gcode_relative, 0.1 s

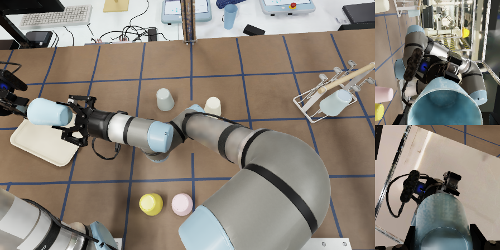R 448 358 310, 26 97 0, -88 23 -42, 63. L 459 410 314, -26 -97 0, 0 0 100, 87. Camera 181 -22 795, 42 4 -91, -2 -100 -5

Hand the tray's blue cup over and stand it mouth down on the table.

T1 G91 G1 X0.0 Y-1.2 Z0.8 A0.0 B0.0 C0.0 S22.3
T2 G91 G1 X0.5 Y1.5 Z1.0 A0.0 B0.0 C0.0 S87.8
